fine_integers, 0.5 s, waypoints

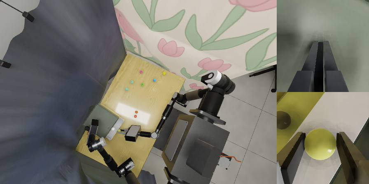R 412 176 107, 88 36 -30, 6 55 84, 28. L 609 193 229, 37 -22 -90, 14 -95 29, 0. Camera 353 -54 1359, 5 -11 -99, -90 -43 0
41182,17585,10734,6712,18851,9735,2804,60901,19341,22903,28219,2849,5172,0

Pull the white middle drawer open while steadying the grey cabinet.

33278,18659,10579,6725,18880,9733,0,60800,19377,22690,28393,2947,4868,35
